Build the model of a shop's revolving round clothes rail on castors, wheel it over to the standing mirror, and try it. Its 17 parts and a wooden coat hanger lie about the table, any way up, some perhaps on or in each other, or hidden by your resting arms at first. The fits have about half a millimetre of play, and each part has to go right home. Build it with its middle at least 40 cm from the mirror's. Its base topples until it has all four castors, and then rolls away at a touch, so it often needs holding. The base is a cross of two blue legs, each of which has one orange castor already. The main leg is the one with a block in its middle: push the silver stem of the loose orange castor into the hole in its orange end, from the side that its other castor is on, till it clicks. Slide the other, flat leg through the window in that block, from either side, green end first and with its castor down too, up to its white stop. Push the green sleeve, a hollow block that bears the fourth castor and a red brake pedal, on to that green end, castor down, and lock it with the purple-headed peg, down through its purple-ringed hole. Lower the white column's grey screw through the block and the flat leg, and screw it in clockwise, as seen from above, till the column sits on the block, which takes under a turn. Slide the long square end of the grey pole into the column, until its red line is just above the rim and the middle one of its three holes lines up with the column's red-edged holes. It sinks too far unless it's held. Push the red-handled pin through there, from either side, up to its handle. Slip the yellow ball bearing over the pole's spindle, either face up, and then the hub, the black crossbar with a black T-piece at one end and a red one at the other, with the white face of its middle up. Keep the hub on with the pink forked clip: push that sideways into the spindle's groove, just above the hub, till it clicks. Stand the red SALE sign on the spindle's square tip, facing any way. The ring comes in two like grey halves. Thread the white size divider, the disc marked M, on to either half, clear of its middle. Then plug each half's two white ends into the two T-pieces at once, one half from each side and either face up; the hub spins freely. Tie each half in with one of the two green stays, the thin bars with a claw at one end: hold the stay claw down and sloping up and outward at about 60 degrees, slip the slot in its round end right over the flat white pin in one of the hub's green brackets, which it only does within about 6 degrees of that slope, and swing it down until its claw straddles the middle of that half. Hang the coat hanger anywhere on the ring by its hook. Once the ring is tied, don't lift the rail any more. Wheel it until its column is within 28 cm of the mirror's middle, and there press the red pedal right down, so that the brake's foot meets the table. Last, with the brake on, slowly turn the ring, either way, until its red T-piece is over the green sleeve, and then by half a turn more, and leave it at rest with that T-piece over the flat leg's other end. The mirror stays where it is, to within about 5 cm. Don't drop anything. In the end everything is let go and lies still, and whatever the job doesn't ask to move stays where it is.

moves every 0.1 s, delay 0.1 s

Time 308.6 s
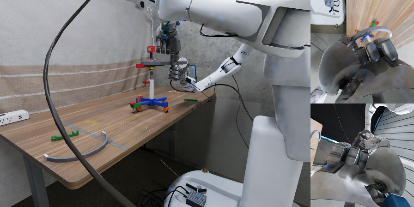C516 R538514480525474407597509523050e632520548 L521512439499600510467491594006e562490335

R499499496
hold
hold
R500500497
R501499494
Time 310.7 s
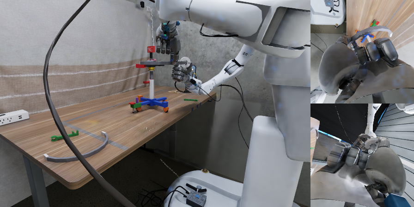C516 R539513467514474405599510512050e636523544 L521512439499600510467491594006e562490335

R502499496499510499490
R501500495499510500490
R501500495499510500490
R500500495499509499490
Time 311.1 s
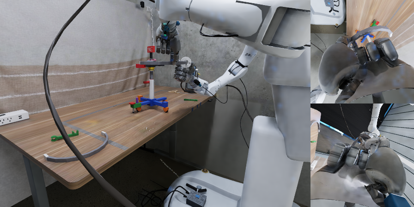C516 R539513464500473404599510497050e642525543 L521512439499600510467491594006e562490335

R500500494500508499490
R500500495500507499490
R500500495499506500490
R500500495499505500490
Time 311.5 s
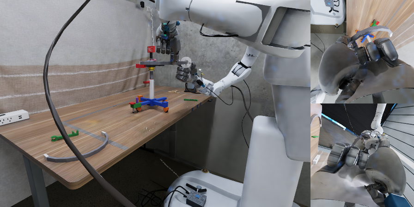C516 R539513461490473404599509487050e647527540 L521512439499600510467491594006e562490335

R499500494499504500490
R499499497
hold
hold
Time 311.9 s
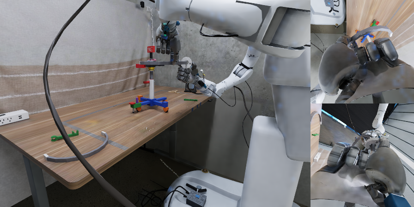C516 R539513459486473405598510483050e648529538 L521512439499600510467491594006e562490335

hold
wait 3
R500500500500500500518
R500500500500500500518
R500500500500500500515
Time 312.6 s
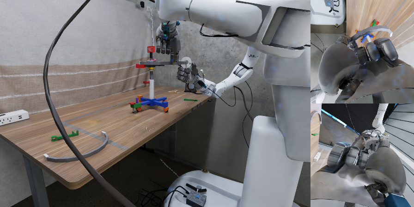C516 R539513459485473405598510482055e648529538 L521512439499600510467491594006e562490335

hold
hold
hold
hold
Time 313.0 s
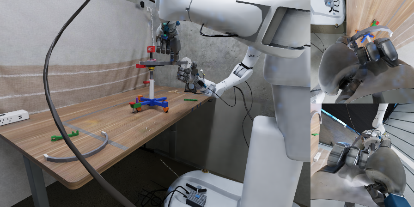C516 R539513459485473405598510482062e648528539 L521512439499600510467491594006e562490335

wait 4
R499502515
R498504530
R494501539503501499500
R492495540504501499500
R490478538508501498496
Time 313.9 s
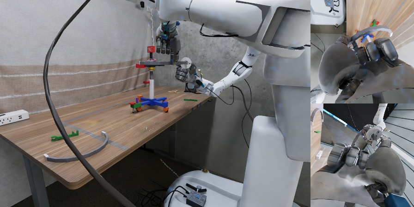C516 R538513471485473405598508482062e649524543 L521512439499600510467491594006e562490335

R488466534511501496500
R486452534516502495493
R485447533520502493494
R484446536524502492492
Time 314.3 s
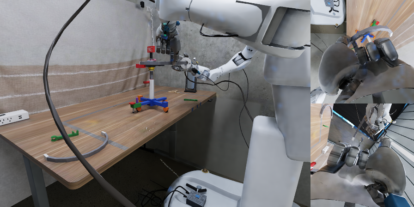C516 R531498487480493402598500480055e653504558 L521512439499600510467491594006e562490335

R482450538527502491494
R479459542528503491492
R478466544529503491494
R476478546528503490492
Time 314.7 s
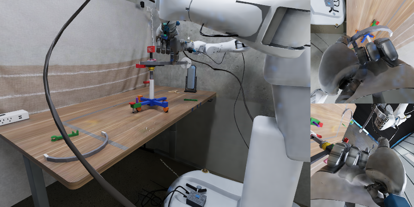C516 R524486500480527406597491477044e655482567 L521512439499600510467491594006e562490335

R474484548528504490495e476486507
R474495546526504490494e467495506
R475500542524504491495
R477512537521503491500
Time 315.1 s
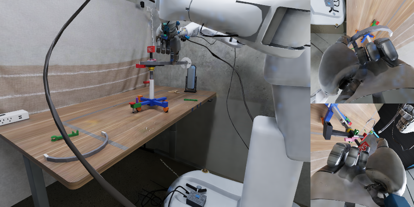C516 R515486519484565425593485467033e647475569 L521512439499600510467491594006e562490335

R479518531519502492500
R484525525516502492500
R487528520513502493500
R489531517510501494500
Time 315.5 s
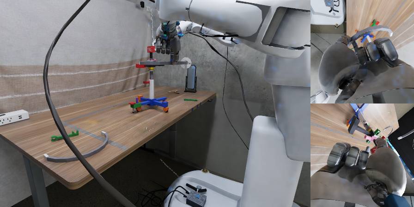C516 R507495532490584446590484460031e635473570 L521512439499600510467491594006e562490335

R491533515509501495500
R495520508505500497500
R499507501
hold
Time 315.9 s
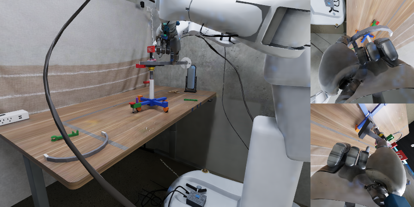C516 R504505536495589455589483457031e631474570 L521512439499600510467491594006e562490335

hold
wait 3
R500510494
R500518490500501500500
R501518490
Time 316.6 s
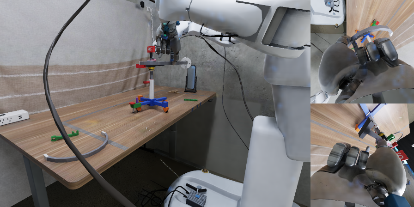C516 R504507536494589455589484457031e631474570 L521512439499600510467491594006e562490335

R501516491
R500513493
R501513493
R500510495
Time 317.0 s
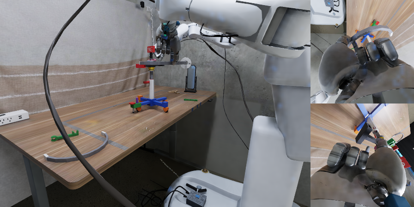C516 R504512533494589455589484457031e630476569 L521512439499600510467491594006e562490335

R500508495
R500508495
R500509496
R500509496
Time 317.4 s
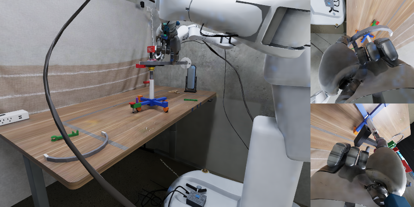C516 R504515531494589455589484457031e630478569 L521512439499600510467491594006e562490335

R500508496
R501505497
R501503498
R500501499500501500469
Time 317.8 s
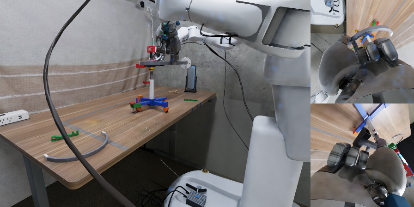C516 R504517530494589455589484457031e630479569 L521512439499600510467491594006e562490335

R500501500500501500469
R501501499500500500492
R501501499500500500492
R501501499500500500492
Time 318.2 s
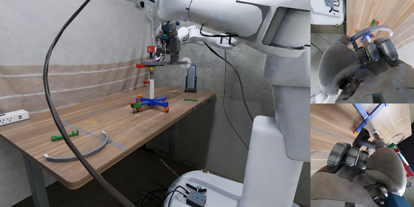C516 R504517530494589455588484456011e630479569 L521512439499600510467491594006e562490335

hold
hold
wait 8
R503501498500505500492 L500502517500497500498
R505500497500511500492 L501504534500493500498
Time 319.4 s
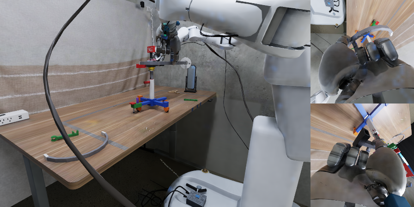C516 R504517530493589455588484455011e630479569 L521512440499600510465490593006e562490335

R507500495500513500492 L506505541500493500498
R507500493500513500492 L507506541500493500498
R507500492500512500492 L507507540500493500498
R506500490500512500492 L507507540500493500498
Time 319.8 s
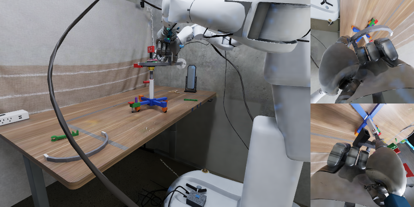C516 R506517530484589458577484438011e630480568 L521514456497599510454490588006e557488336

R506500489500512500492 L506507538500493500498e477488511
R505500488500512500492 L506507537500493500498e473484514
R505500488500512500492 L505506535500494500498
R505500488499512500492 L505506532499495500498
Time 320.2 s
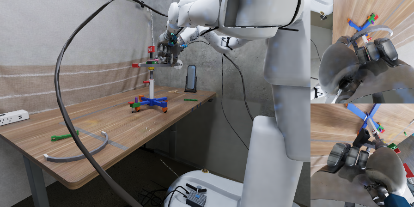C516 R508517527477589461565485425011e624483567 L522516471496599511444489582006e548481341

R504498496501509499492e487459505 L501506525499496500498
R504498504502507499492e492466504 L498505521499497501498
R502498506502504499492e498476503 L495501519
R499499506 L495499519e479544523
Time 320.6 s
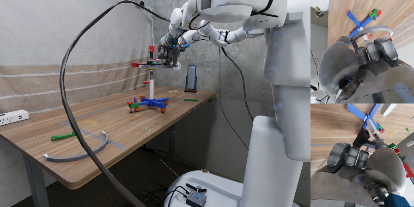C516 R510517523474589462558484420011e620473568 L522518480496599510440489579006e538475348

R499499504 L494498518e484550524
L497498517
Re502487502 L496499509
Re502487502 L498500503
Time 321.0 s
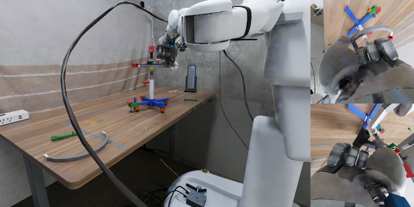C516 R509517524474589463558484420011e620471568 L520518487495599510440489579006e532488355

R499499502
R499499502
hold
hold
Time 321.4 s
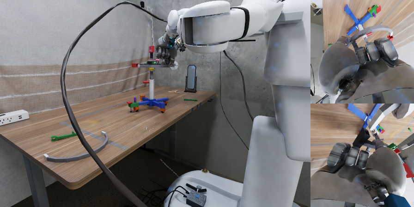C516 R510517525474589464557484420011e621468568 L520518487495599510440489579006e532489356

hold
L499500501
L499499502498500500498
L498498504e494513513
L497496505498500500498e494514513
L498498506
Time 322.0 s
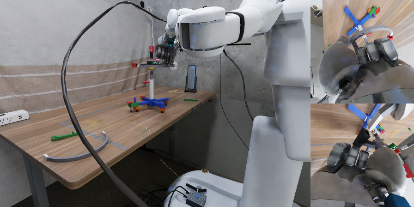C516 R510517525474589464557484420011e621468568 L519518488495600507440491579006e530491359

L497498507
L496499506
L495500506
L497500505
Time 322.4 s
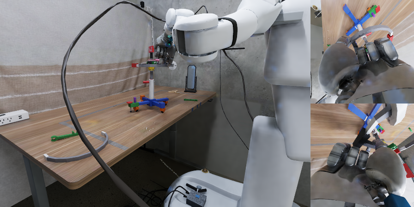C516 R509517525474589464557484420011e621468568 L518517490495600507440492579006e528494362

L497500505
L496500505
L497500504
L497500505
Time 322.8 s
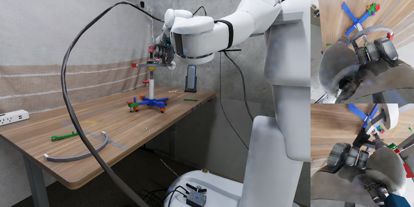C516 R509517525474589464557484420011e621468568 L516517492496600507440492579006e527495365

L496501506
L496501504
L497500504
L496500505
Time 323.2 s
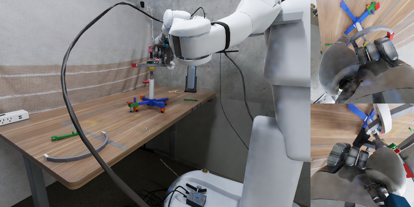C516 R509517525474589464557484420011e621468568 L515517494495600507440492579006e526496367

L497500504
L498500502
hold
hold
